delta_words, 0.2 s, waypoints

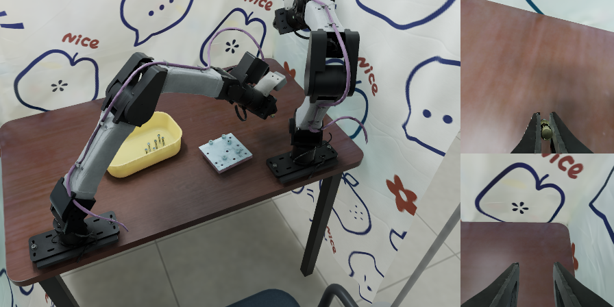R 149 560 1099, -34 56 76, 91 -1 42, 28. L 123 734 910, 59 68 43, 64 -7 -77, 7. Camera 828, 0 71 70, 100 0 0

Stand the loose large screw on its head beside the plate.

R right 2 down 5 near 1 tipnear 2 open 1 L left 9 down 52 away 3 tipaway 1 tipleft 6 close 7
